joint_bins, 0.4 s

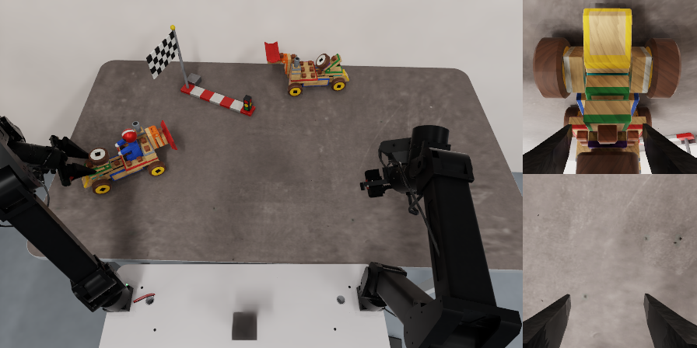R joints -12 59 55 -61 -8 -19, 233 -333 174, 42 5 -91, 14 -99 1, 56. L joints 39 118 87 -67 41 -76, 345 440 87, 32 -58 -75, 88 48 0, 53. Camera -142 -32 836, 52 -1 -86, 0 -100 1

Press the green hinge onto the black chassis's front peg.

128 128 128 128 128 128 163 125 128 122 137 128 124 150
